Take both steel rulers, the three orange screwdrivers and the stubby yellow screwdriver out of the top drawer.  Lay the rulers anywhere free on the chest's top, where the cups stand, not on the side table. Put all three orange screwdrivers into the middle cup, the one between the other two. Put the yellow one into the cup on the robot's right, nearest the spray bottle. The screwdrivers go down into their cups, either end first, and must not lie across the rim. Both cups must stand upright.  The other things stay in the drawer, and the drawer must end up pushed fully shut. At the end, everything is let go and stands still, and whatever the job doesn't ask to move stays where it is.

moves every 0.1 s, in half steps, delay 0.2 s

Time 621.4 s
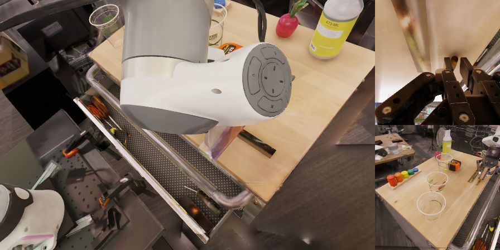C559 R468612327455576546430501429017e422478261

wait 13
R500500500500500500506
R500500500500500500506
hold
hold
hold
hold
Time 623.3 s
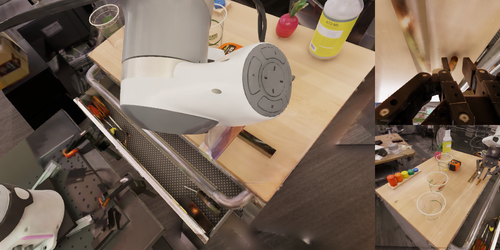C559 R468612327455577546430500429024e421478261

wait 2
R502474496492506493500
R508446493483512483500
R503436492473530482500
R495434488463548480500
R483450485457568485500
R477466481453582487500
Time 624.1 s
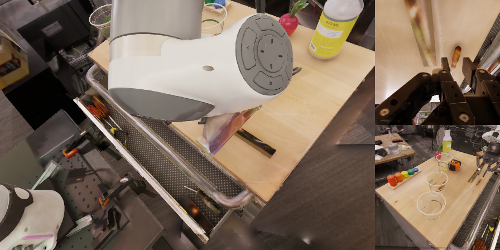C559 R471605328461581544423497437024e413474265

R475476480453588491500
R477482479453592491500
R481482481455590491500
R483482483457588491500
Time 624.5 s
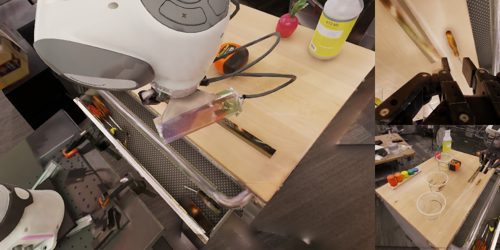C559 R469601328475589538406488468024e398468273

R485482485461584490500
R489482487463580488500
R491486487463578488500
R493488486463574488500
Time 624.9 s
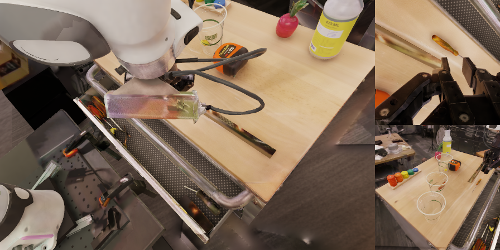C559 R466599328489596524403485516024e383466282

R497490482463574490500
R501492482463572490500
R503494482469578488500
R501494486475582486500
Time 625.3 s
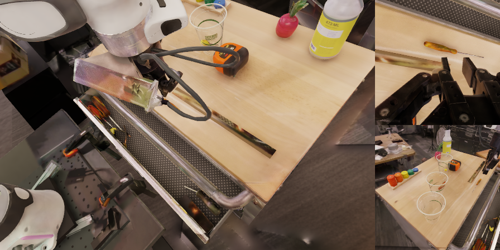C559 R464597330495599512413490548024e374467288

R499492492484588477500
R498494494488592471500
R498498496492596464500
R502500494493598460500
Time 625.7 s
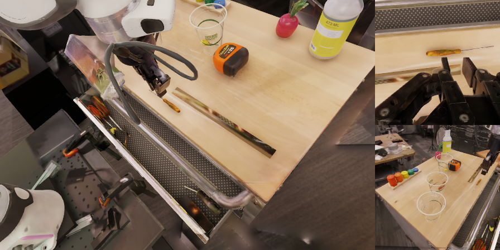C559 R462597330501600502439499579024e366470295

R506502494493596458500
R510502493493596456500
R512502495493594456500
R516502497495592456500
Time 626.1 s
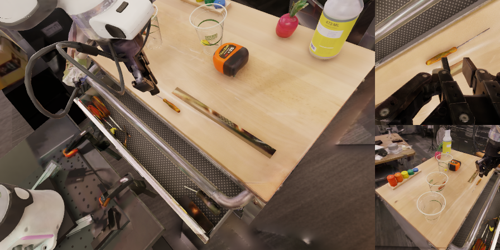C559 R459599333512599495483507598024e353478303

R518502497495590458500
R516500501495588460500
R514498507498588462500
R515498513498588462500
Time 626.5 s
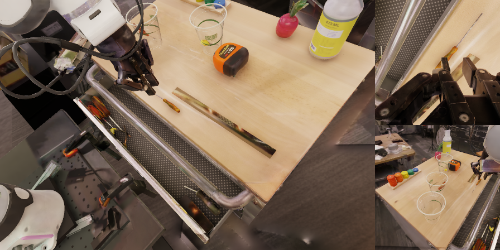C559 R458601334523596484529509595024e340490312

R519494511498562470500
R521492509499536478500
R522488507501516486500
R518488507503508492500
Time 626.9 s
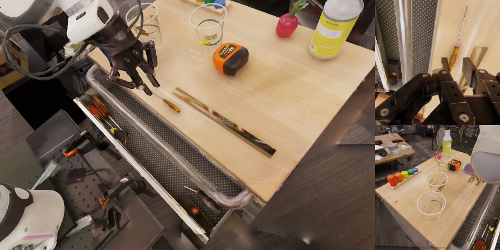C559 R457603335527592471564505577024e332503319

R515490509506504494500
R511492511506502496500
R509492509
R507492508
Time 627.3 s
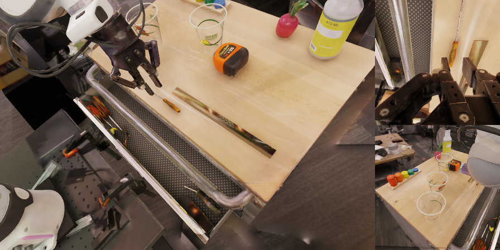C559 R459602334529591469568503573024e330507321

R504494504
R502496500
hold
hold
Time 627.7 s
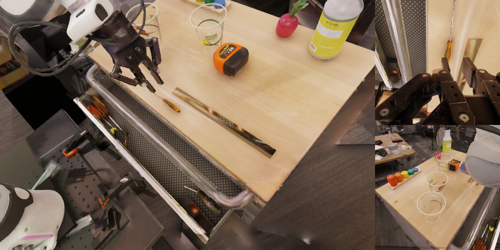C559 R460602336531590470568501573024e330509322

hold
hold
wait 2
R500520498498498498500
R504536496496500496500
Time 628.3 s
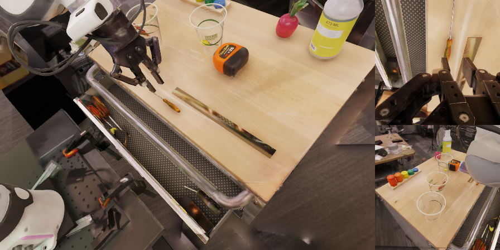C559 R460601335531590470568501573024e329509322

R504538494
R511540491495500492500
R518538493495500490500
R520536495495498490500
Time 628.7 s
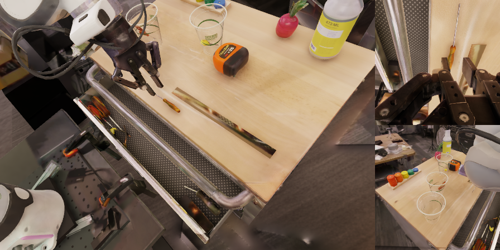C559 R459605335529591469568503573024e330510322

R518530495495498490500
R518524497497500490500
R518520499499500492500
R518520501499500492500
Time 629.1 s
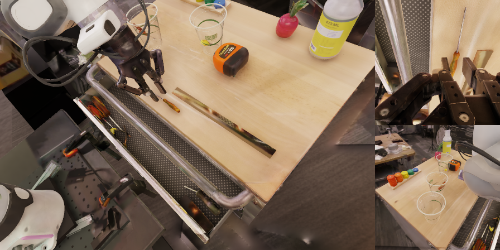C559 R460609334531589467568503573024e330513324

R518520501499500492500
R516520501500498494500
R516520501500498494500
R516514503500498494500
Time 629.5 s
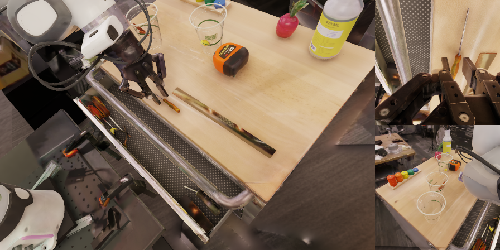C559 R460612333531589467569503573024e331514325

R514510505500498494500
R514508507502498494500
R512506507502498494500
R512506505500498494500
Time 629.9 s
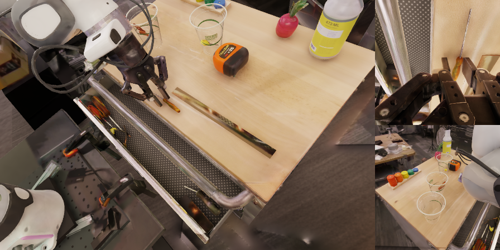C559 R461613332531589467569503572024e331514326

R512506505500496494500
R510506503
R506504504
hold
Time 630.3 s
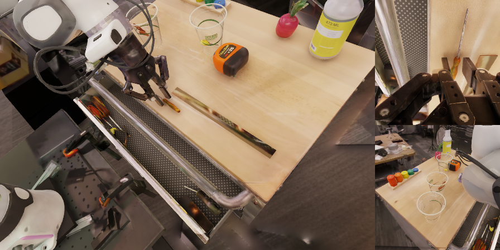C559 R462613333533589467568502573024e332514327

hold
hold
hold
hold
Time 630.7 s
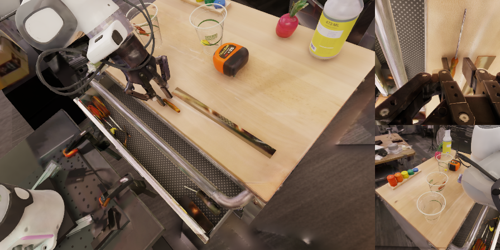C559 R462614333534588467568501574024e332515327

R500500500500502500476
R500500500500502500476
R498500500500502500479
R498500498500502500489
R498500498500502500491
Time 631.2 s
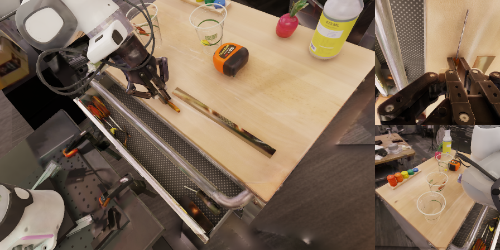C559 R463614333534588467568501574009e332515327

R498500498500502500491
R498500498500502500491
hold
hold
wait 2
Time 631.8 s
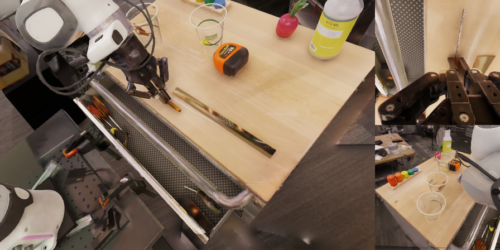C559 R463614333534588467568501573009e332515327

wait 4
R498486498
R498472498
R498456500
R498446500
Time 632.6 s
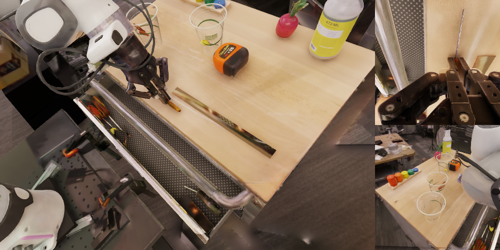C559 R463614333534588467569501573009e332515327

R494456500
R494472500
R494484496
R494490494
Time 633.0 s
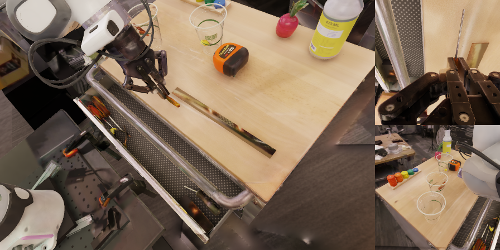C559 R463608334534589468569500572009e331514326

R494490494
R494490494
R496490496
R496494496
